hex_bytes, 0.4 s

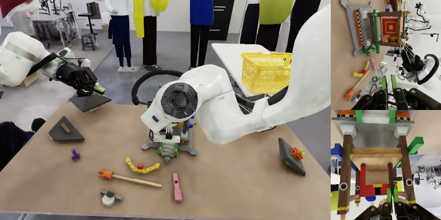R 6 377 569, -7 57 82, -100 -1 -8, 6. L -242 348 616, 90 37 -25, 39 -92 5, 12. Camera 577, 1 57 82, 100 -2 0

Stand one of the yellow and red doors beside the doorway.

8207F484E82F8017FBFFF800800800800800800DBD
